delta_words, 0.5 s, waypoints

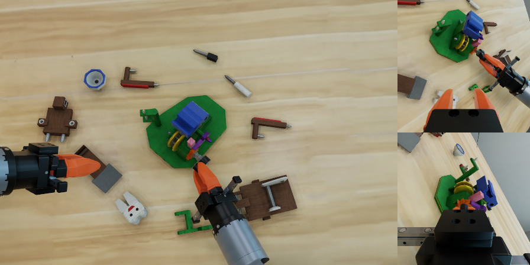R -1 687 136, -41 34 84, 42 -75 51, 14. L -182 559 121, 63 74 23, 77 -55 -33, 25. Camera 756, 0 95 30, 100 0 0

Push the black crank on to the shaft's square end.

R left 7 up 1 away 7 tipaway 0 close 14 L right 0 tipaway 0 open 1
